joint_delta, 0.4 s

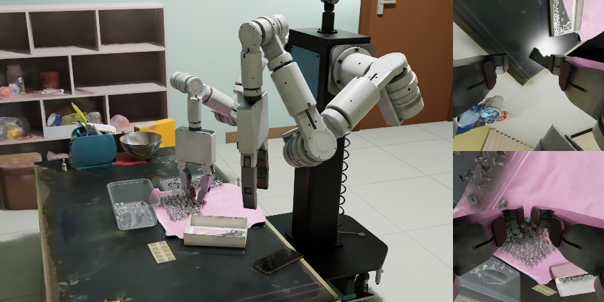R joints -60 106 76 -89 -7 122 152, 455 -130 4, 0 0 -100, -67 74 0, 30. L joints -149 -74 113 -106 -69 148 -23, 445 430 261, -7 -3 -100, -65 -75 7, 102. Camera 986 1676 887, -32 -88 -34, -94 34 0

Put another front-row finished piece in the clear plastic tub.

R503504501508497495504498 L504498500496498501496500
